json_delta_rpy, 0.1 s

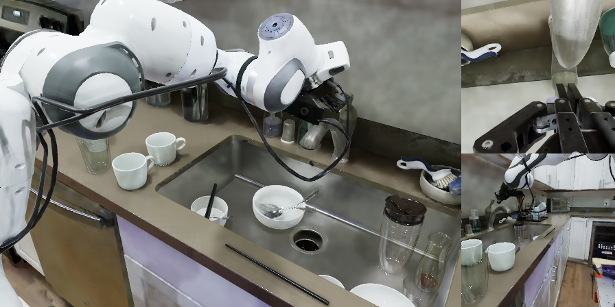R 817 -165 216, 69 -15 -70, 21 98 0, 8. Camera -41 -471 623, 68 50 -53, 60 -80 0

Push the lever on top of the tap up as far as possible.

{"arm": {"position": {"x": 0.6, "y": -0.1, "z": -0.5}}}
